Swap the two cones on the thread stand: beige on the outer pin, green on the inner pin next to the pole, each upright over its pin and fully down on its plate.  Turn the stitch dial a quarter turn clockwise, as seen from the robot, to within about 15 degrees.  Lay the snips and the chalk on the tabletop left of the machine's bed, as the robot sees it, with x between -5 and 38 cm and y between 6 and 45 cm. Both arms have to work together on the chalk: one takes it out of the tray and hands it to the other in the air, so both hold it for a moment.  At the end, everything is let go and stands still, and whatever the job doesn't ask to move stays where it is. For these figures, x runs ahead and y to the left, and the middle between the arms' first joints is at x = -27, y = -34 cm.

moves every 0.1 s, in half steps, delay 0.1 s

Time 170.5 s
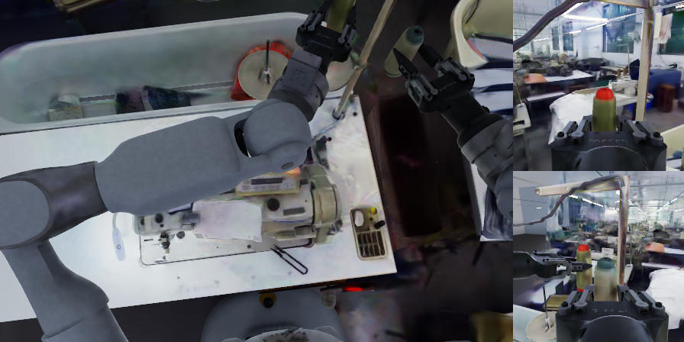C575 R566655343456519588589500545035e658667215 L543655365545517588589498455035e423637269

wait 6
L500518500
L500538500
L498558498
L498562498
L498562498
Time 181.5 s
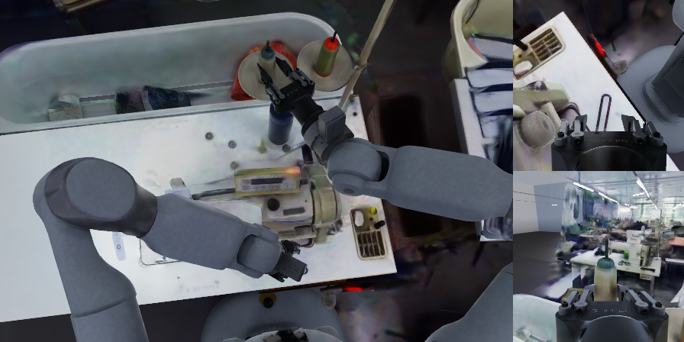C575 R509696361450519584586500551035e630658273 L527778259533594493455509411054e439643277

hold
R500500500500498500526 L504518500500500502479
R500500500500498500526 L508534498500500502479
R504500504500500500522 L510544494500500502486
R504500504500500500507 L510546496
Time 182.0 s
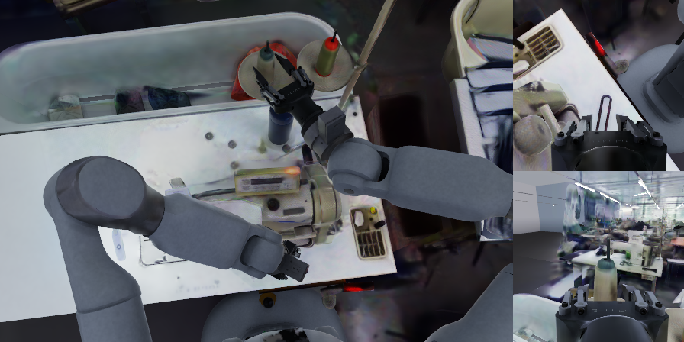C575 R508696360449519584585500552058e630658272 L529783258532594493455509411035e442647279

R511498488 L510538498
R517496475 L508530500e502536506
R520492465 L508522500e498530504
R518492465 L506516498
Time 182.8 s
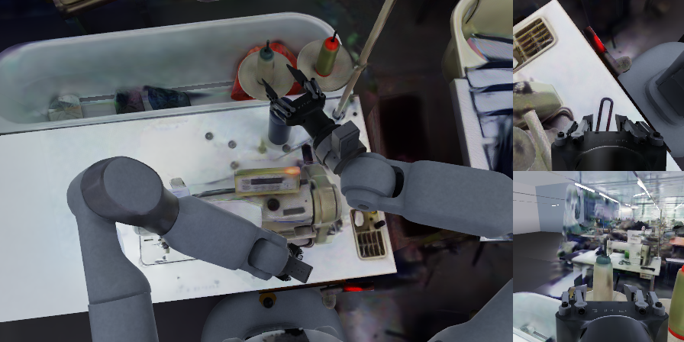C575 R514695353449519584585500552059e636658266 L531791258532595493455509411035e445656281

R507496486 L502506500
R505496488 L500506500
R504496490 L500504498
R504496490
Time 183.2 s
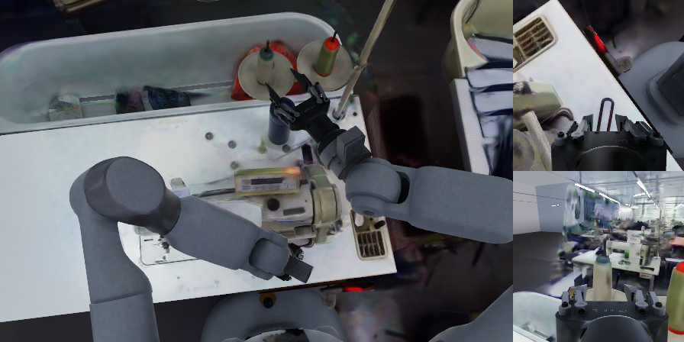C575 R516694350449519584585500552059e638658264 L532792258532595493455509411035e446657281

R504498490
R504498490
R502498494
hold
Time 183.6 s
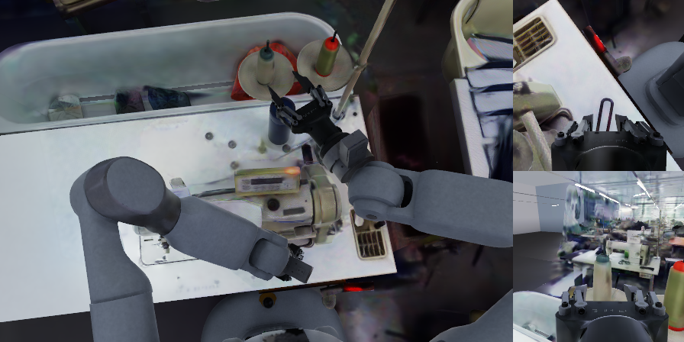C575 R517694348449519584585500552059e639658263 L532792258532595493455509411035e446657281

hold
hold
L500500500500500500465
L500500500500500500465
L500500500500500500477
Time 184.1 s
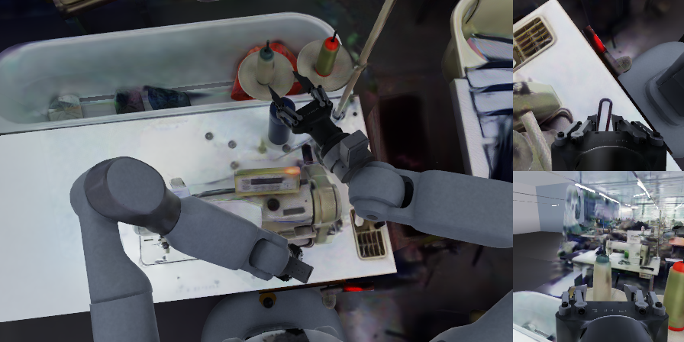C575 R517694348449519584585500552059e639658263 L532792258532595493455509411020e446657281

L500500500500500500483
L500500500500500500483
L500500500500500500483
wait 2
L494482498
L488464495
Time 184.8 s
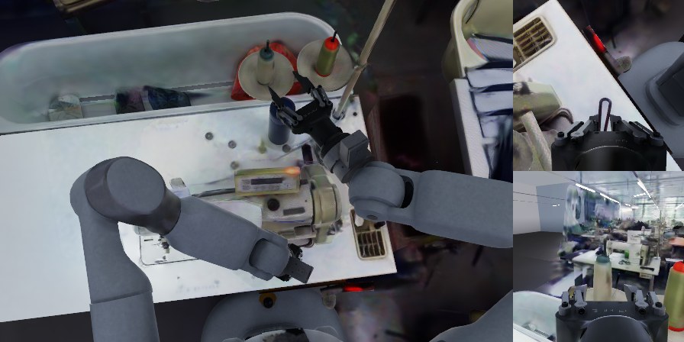C575 R517694348449519584585500552059e639658263 L531792258532595493455509411018e445656281

L486452495
L488448493
L490458494
L494470496
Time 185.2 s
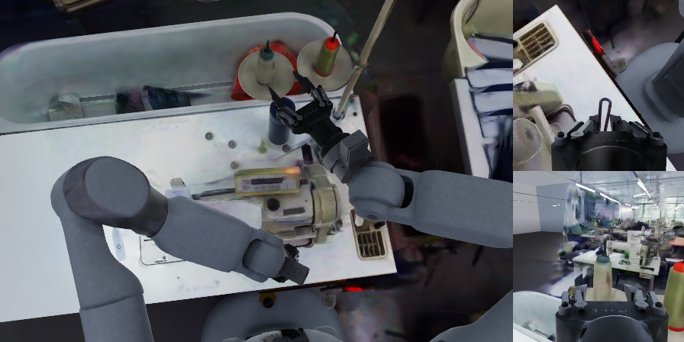C575 R517694348449519584585500552059e639658263 L528782257532595493455509411018e441650279

L496484498
L500492500
L502496500
L502496502
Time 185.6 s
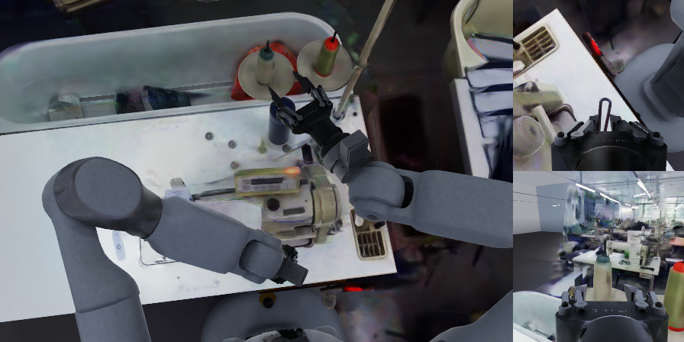C575 R517694348449519584585500552059e639658263 L528781256532595493455509411018e440647278

L502496502
L502496502
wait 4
R511498482500500500475 L480498497
R523498467500500500475 L462494496
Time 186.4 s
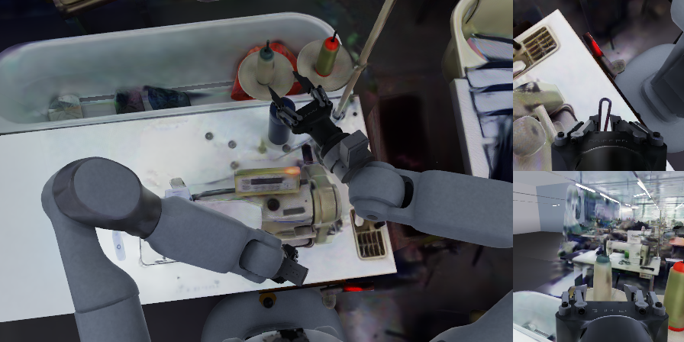C575 R517694348449519584585500552055e640658261 L527780257532594493455509411018e438647278

R534506461500500500483 L444496494
R540514464500500500495 L442496493500498500490
R543526470 L438498491500496500490
R543536474 L440498491500494500490
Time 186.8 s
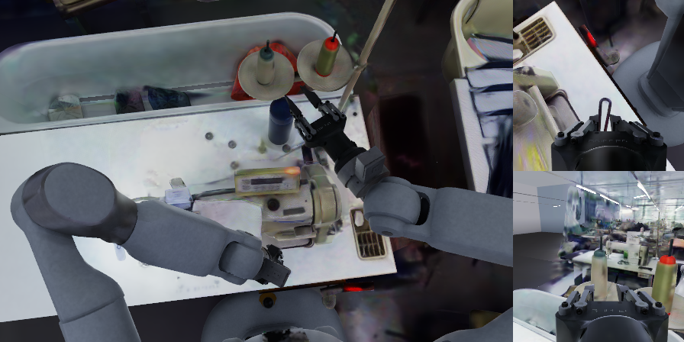C575 R524695341448519584585499553035e646660253 L517779256533594494456509411018e430643274

R545540478 L440498491498492502490e471470477
R545540480 L442500491500492502490e475468477
R545538482 L440500493500492500490
R545538480 L440502489498490500490
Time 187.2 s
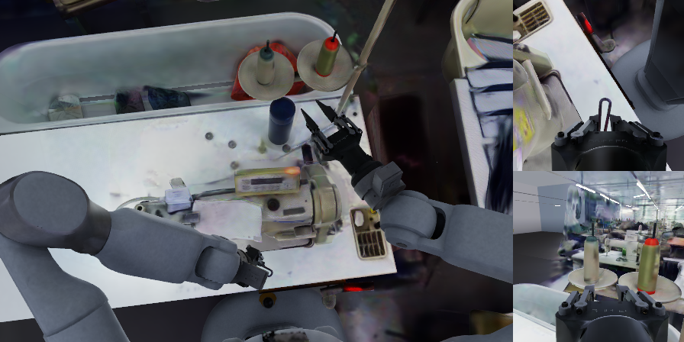C575 R534702336448519583585499553035e652663240 L504778255533594496462509408018e421638268

R545540480 L440504491500488502490
R545540480 L442504491500488500490
R545540480496504500500 L440502489500486500490
R545540478494504500500 L440504491500486500490
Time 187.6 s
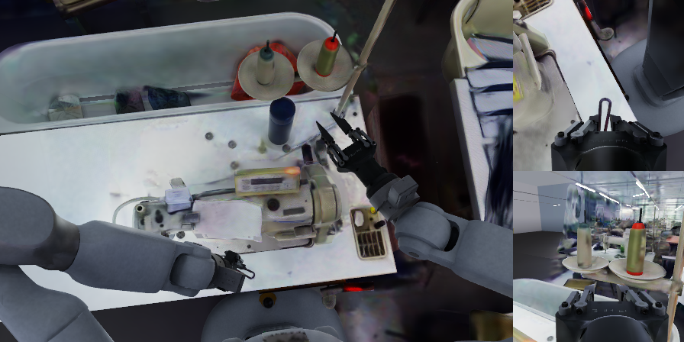C575 R541709332449519584585499552035e655665231 L494779254533594498469509405018e413636262

R541538476494502500500 L442504489498486500490
R543538478494504500500 L440504491500486502490
R541538476492504500500 L440504493500486502490
R541538474492504500500 L442504489500486500490
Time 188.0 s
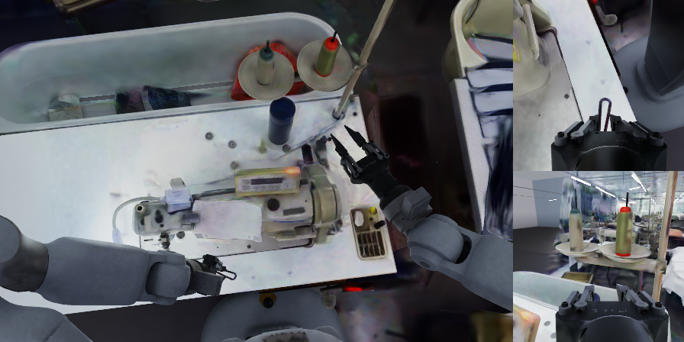C575 R551717327450523584586501551035e658666219 L480779252533594502480509402018e403634252

R541538474490506498500 L440504491500486500490
R539540472490506498500 L442504489498486500490
R535538470488506497500 L440504491500486500490
R537540470486506497500 L440506493500484502490e461496440
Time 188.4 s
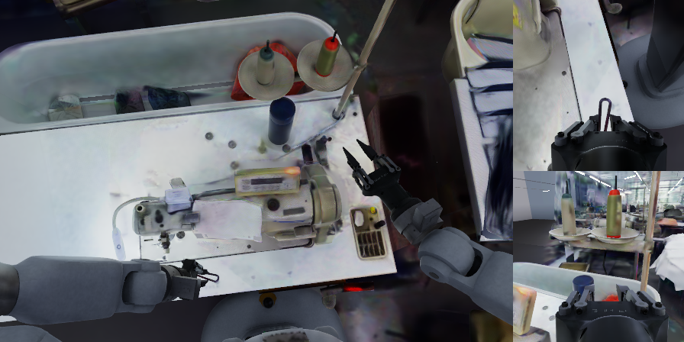C575 R559724321454530584588503547035e658667208 L469780251533594505490509401018e395632241

R535536468486506497500e497514436 L440506493500484502490e465498440
R537538468484508495500e495516436 L440504493500486500490
R533530469486508497500 L438504493500486500490
R531530469486508497500 L436506495500486502490
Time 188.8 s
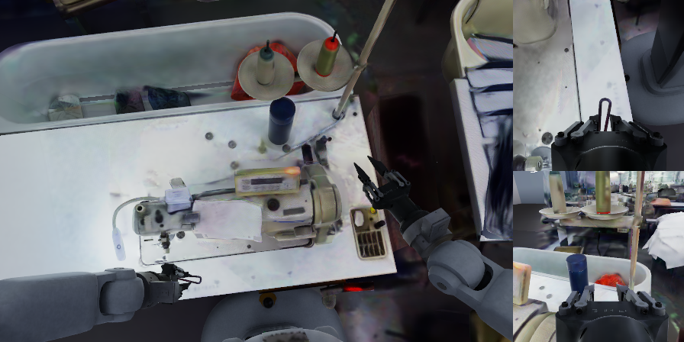C575 R565731315458539582590504544035e658668197 L459780250533594508499509400018e390630232

R533536467482510495500 L436506493500486502490
R533536467482510495500 L436506495500484502490
R533534467484508495500 L436506495500484502490e492486464
R534534465482508495500e488510451 L438504495500486502490e496486466
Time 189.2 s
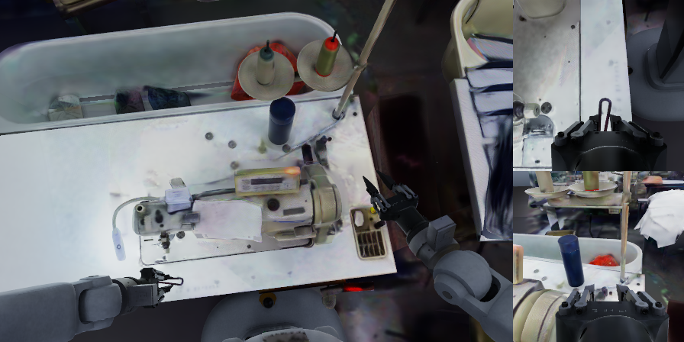C575 R572739309465550579593506537035e656669189 L447781248531594512510509401018e389627224

R532534465482510495500e486512453 L438504493500486500490
R531530469484510495500 L436506493500486500490
R529534467482508495500 L432506495500484502490
R529536467482510495500 L434506499500482502490
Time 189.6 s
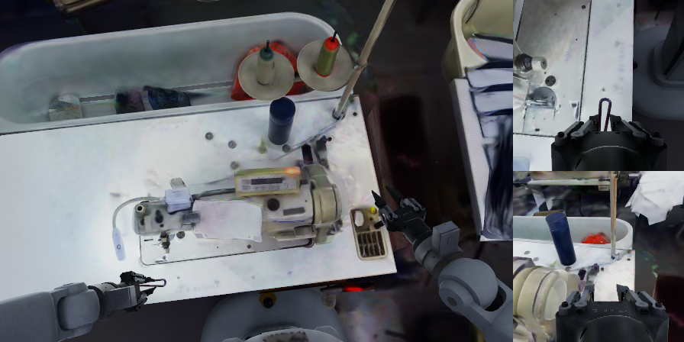C575 R578746301472562574595507531035e654670181 L436781247531594515520509402018e388624219

R525542467480510495500 L434506505500482502490
R519546467478510495500 L434506509500480502490
R511548468476510493500 L435508513500478502490
R503550470474510493500e516506553 L437508513500478502490
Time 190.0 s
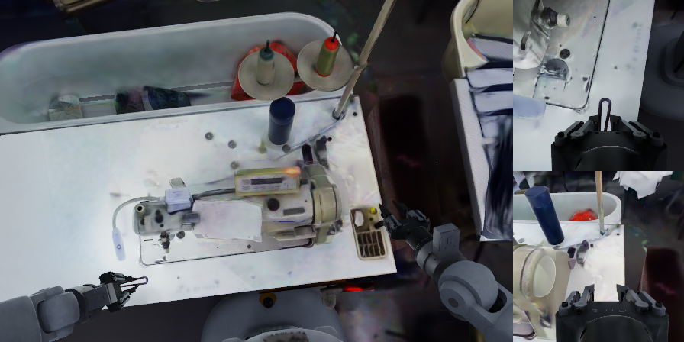C575 R584755294481573565597507521035e654669182 L424782249528594519534509406018e388623217

R493548476476510493500 L439508519500476502490
R489550479476510493500 L441508523500476502490
R481552483474510493500 L445508530500476502490
R481552487474510491500 L445508532500474502490
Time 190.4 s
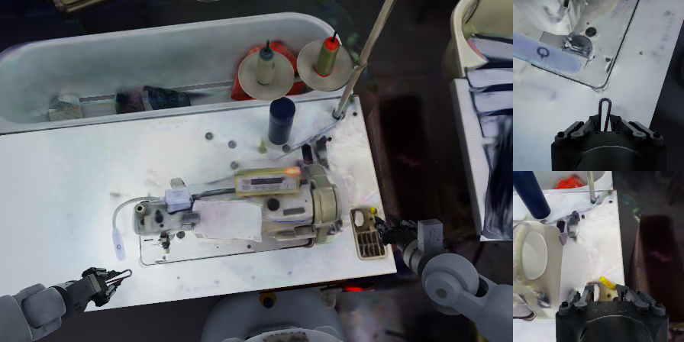C575 R583767288491587549599505509035e657668203 L412784254523594523552508415018e387625214

R476548493476506491500 L448508538500474502490
R474546495478506491500 L448508538500474502490
R480534499484506493500 L452506536502476502490
R486524499490502496500 L459506530502480502490
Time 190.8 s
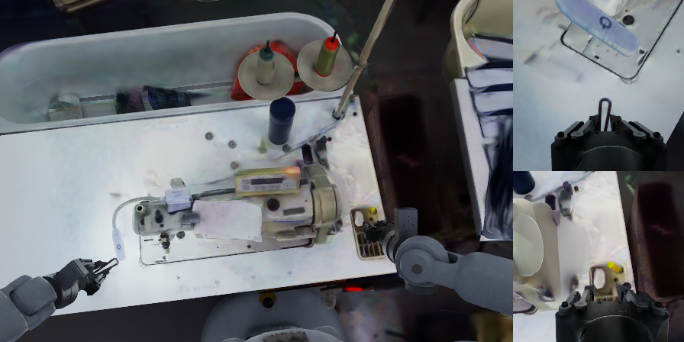C575 R578775285498594535600501503035e655664231 L402786261518594527567509426018e385628212

R492518502494502496500 L467506525500484500490
R496510502 L475510517500488500490
L479514511500492502490
L486516505
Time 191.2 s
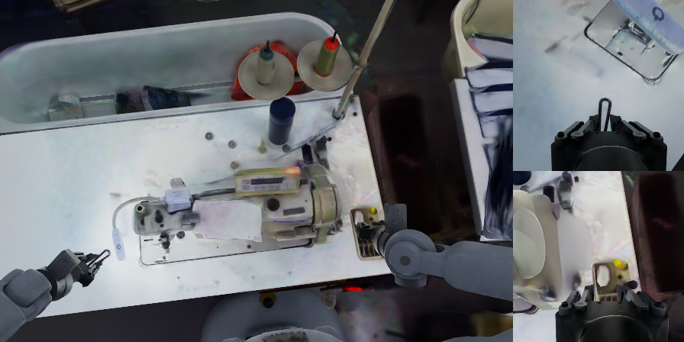C575 R577777286500595533600500502035e653663240 L398787265516594529573508433018e383631210

L486512507500496502490
L488510503
L492510502
L494512500
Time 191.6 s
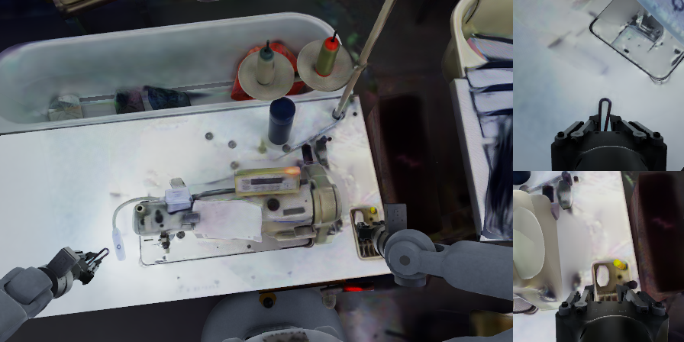C575 R577778286500595533600500502035e653663240 L397789266515594529575509434018e381634210

L496512500
L496512500
L494508500
L494504498
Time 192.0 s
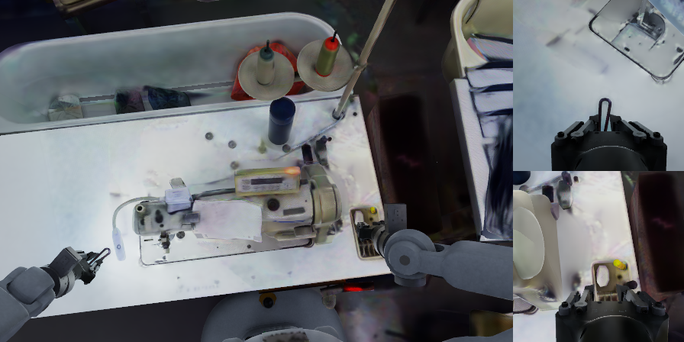C575 R577778286500595533600500502035e653663240 L397791266515594529575509434018e381636209

L494502498
L496502498
L496502498
L496500498
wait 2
R498516506 L498500500500498500519
R495530512 L498500500500498500519
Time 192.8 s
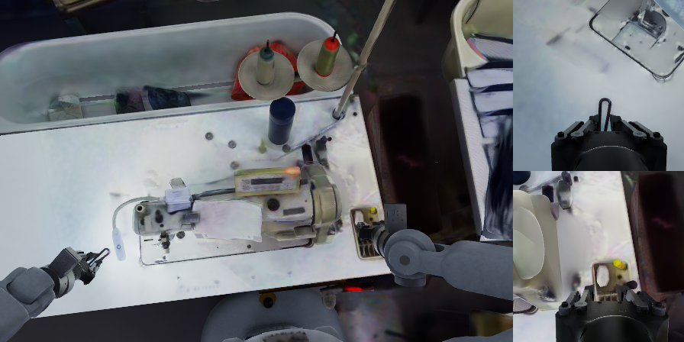C575 R576779286500595533600500501035e652663242 L396792266514594529575509434020e381636209

R497540516 L498500500500500500515
R497544518 L500500500500500500505
R499540516 L498482494
R499534512 L497464488
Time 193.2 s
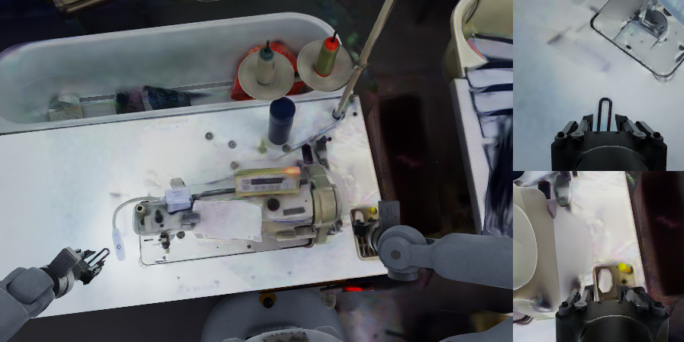C575 R576786289500595532600500501035e649664249 L396791266514595529575509434035e381635209

R502524510e483494529 L499450488
R502516506e485488525 L501450488
R502508506 L502458490
R500504502 L504478492
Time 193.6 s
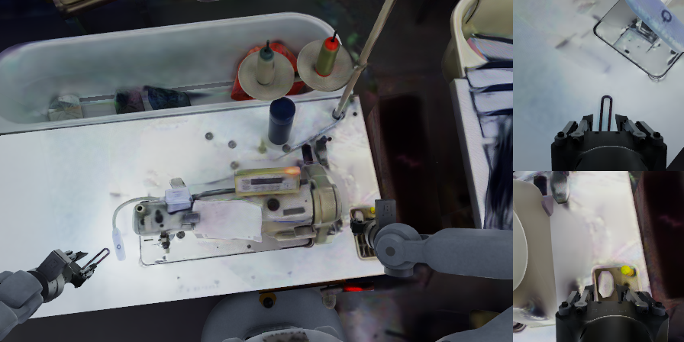C575 R576791291500595532600499502035e646664254 L394781264514595530575510434035e386624210

R500504502 L504482494
R500508502 L502478494
R500508502e489490516 L502478498
R500506502e489488516 L504482496
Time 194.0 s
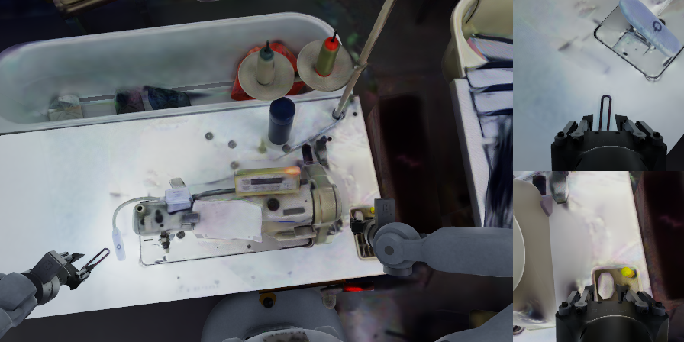C575 R576792291500595532600500501035e645664255 L394777263514595529575509434035e389620210

R502502504 L504486496
L502494498
L502494498
L502490498
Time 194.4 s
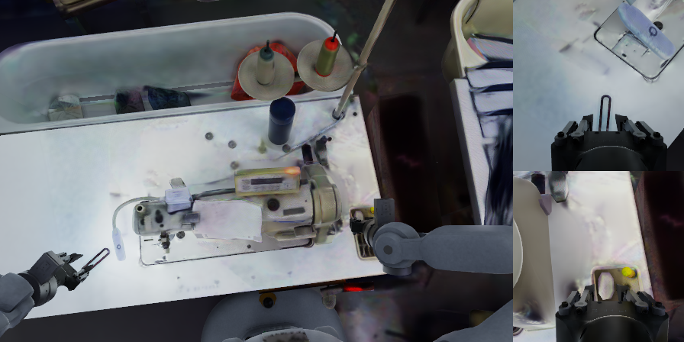C575 R576792291500595532600499502035e644663257 L394775262514595529575509434035e390617210

L502488498
Re494488510 L504490498
Re492488510 L502492498
L502496498
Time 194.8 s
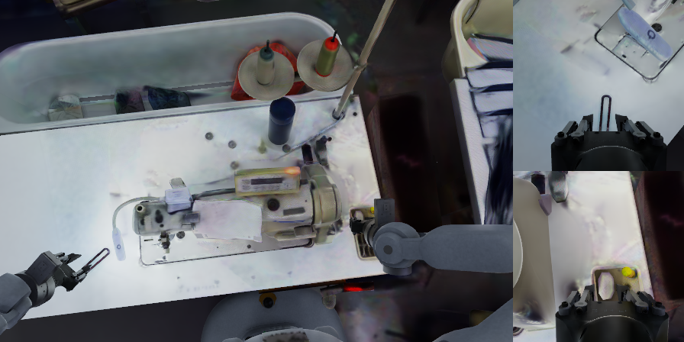C575 R576792291500595532600500502035e643662258 L394773262514595529575509434035e391615210

hold
L504500500
L504500500
hold
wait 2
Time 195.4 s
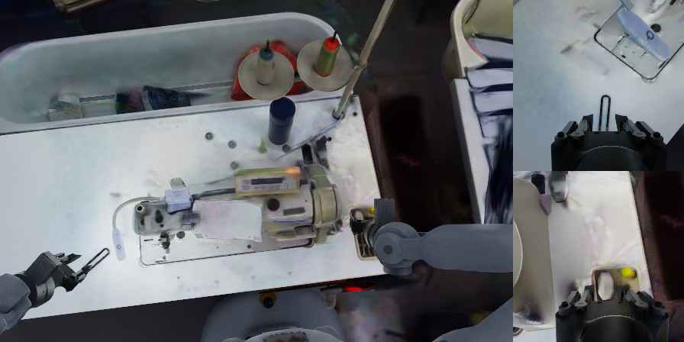C575 R576792291500595533600500502035e643662258 L394772262514595529575509434035e392615210

R500500500500498500465
R500500500500498500465
R500500500500500500477
R500500500500500500477
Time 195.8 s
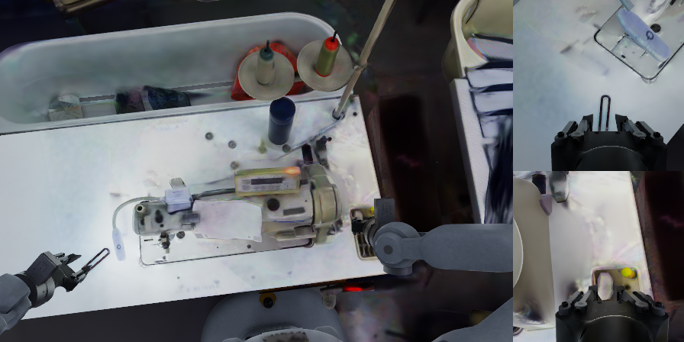C575 R576792291500595533600500502024e643661258 L395772262514595529575509434035e392615210

R500500500500500500477
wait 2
R500484494
R501468488
R499452480
R497442476
R495446480
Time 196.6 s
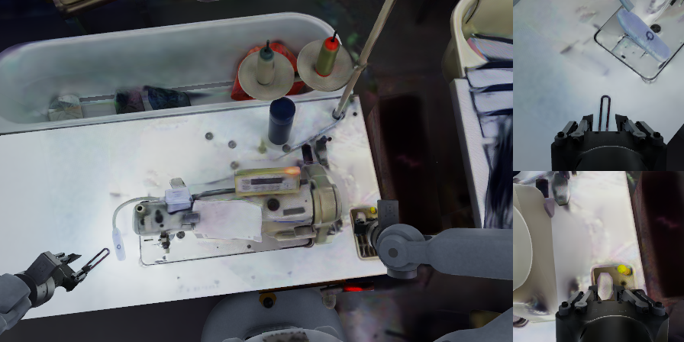C575 R576784288500595533600499502024e646659252 L395772262514595529575509434035e392615210

R497454482
R499466486
R497474488
R498488494
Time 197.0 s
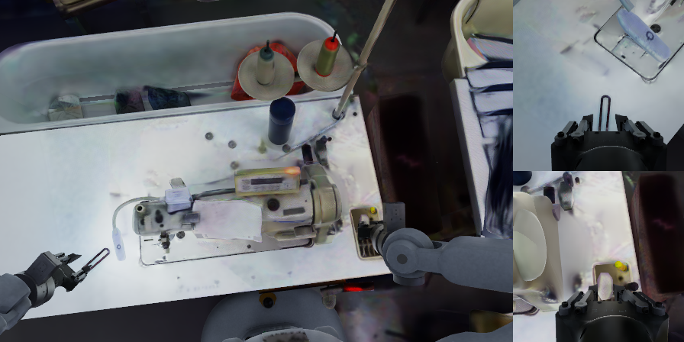C575 R576776286500594533600499502024e650657245 L395772262514595529575509434035e392615210

R498496496
hold
hold
R500476494502496510490 L508478496504504496539
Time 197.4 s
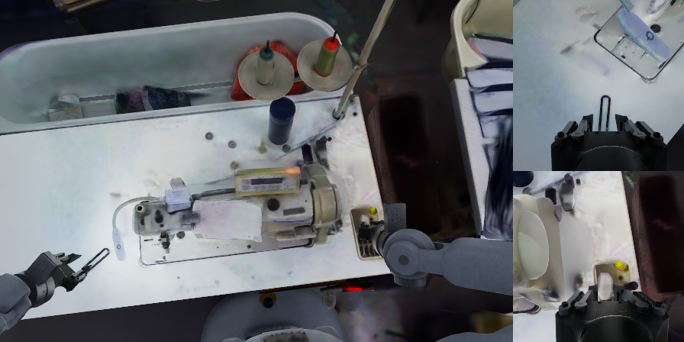C575 R576776286500594533600499502024e652660237 L395772262514595529575509434035e393613209

R498452490503492520490 L516456491508508492539
R494430492505492532490 L525432483514514491528
R490416494506492538490 L535414482519520489510
R486408499508494540490 L539410484519520487500
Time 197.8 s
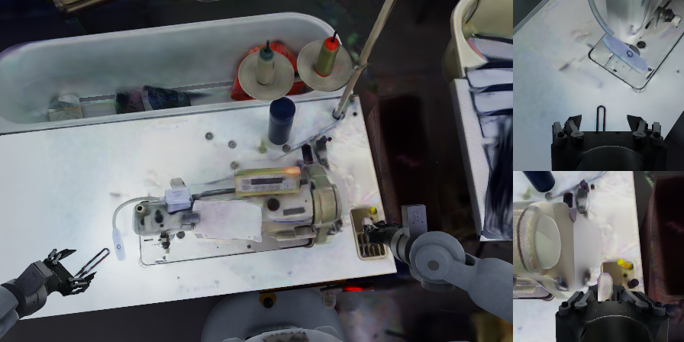C575 R575766283482593532598515511024e658668210 L400761261523590536569510429073e397608205

R484406503510494538490e485460391 L543414488519520487500
R486418495506490534490 L544420492519520487500
R480424489505488532490 L546424494519520487500e520484421
R476430491505490530490 L546430498519518487500e510498408
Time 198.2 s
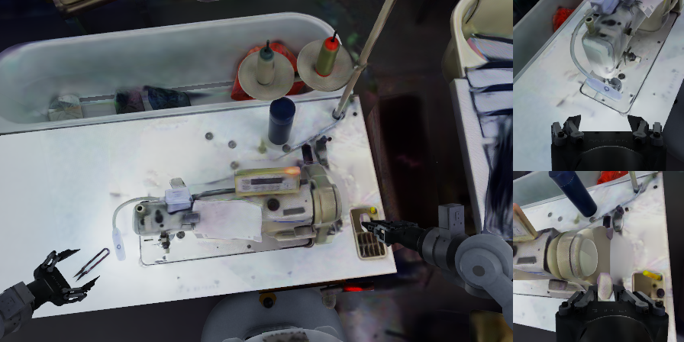C575 R569748282453581535588543520024e655670184 L409743259539582543558514420074e405599195

R464430492505488532490 L548432506521518487500
R454434496504488534490 L548438508519518489500
R448440498505490532490 L546442508517518489500e499516428
R446450500505492526490e504518508 L548448508517516489500e490530419
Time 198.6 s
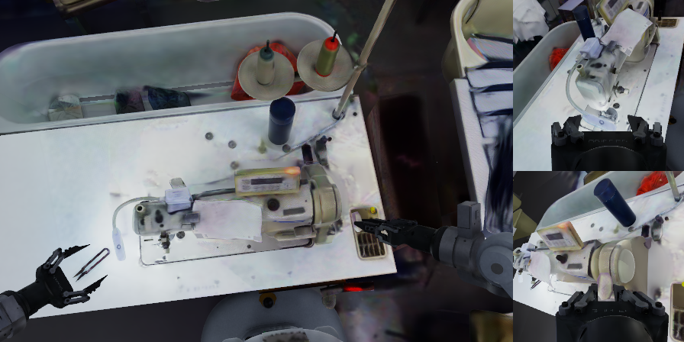C575 R559733281431565532573562530024e654663180 L420729260552571547548521415074e407599182

R444458500505492522490e505520518 L547450514519516489500
R444464500505492522490 L550454512517516489500
R444468498503492520490 L547458514515516489500e482538451
R446474498501492516490 L549460516514514491500e477550443
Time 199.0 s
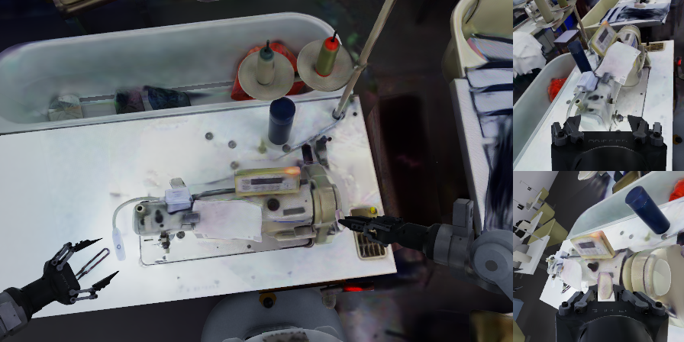C575 R547724281419550529558573536024e655666185 L431718262565559547538528412074e404605170

R444476500501492516490 L545462520514512491500
R442476497503494516490 L545466516512514491500
R442478497503494514490 L545466518514514491500e471552471
R440478495501492516490 L545468516514514491500e468564465
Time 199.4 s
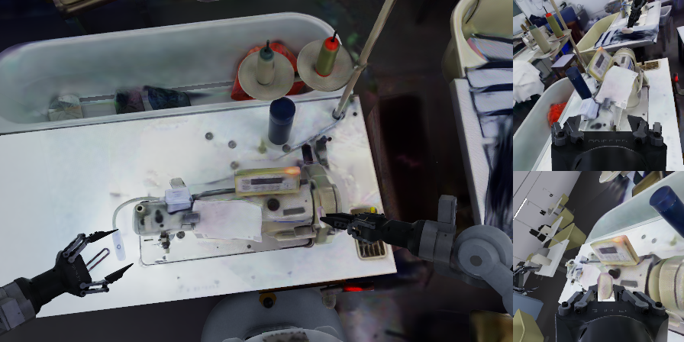C575 R537720281413541527549578539024e657666193 L439711265572551546533533412074e401611164

R442478495501492516490 L545468516512514491500
R444480498501494514490e505508560 L543468516512514491500
R444480498501494514490 L545466518514514491500e470558489
R442478497503492516490 L545468518512514491500e467568484
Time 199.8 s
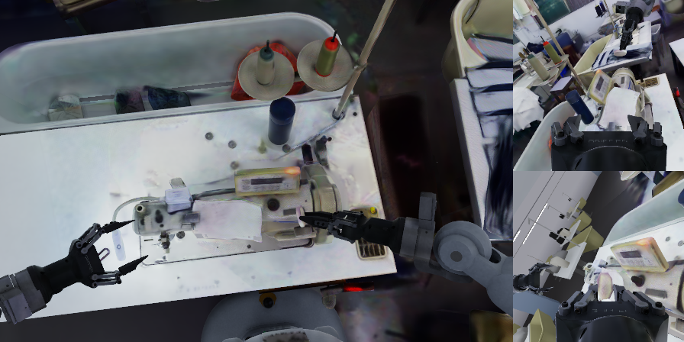C575 R525715281408531524539582542024e658667205 L449704268580542543526540412074e395621161

R442478495503492516490 L545466516512512491500
R444482498501494514490 L543468516512512493500
R444482496499492514490 L545470518512512493500e470558509
R444482496501492514490 L545476518512510493500e470566509
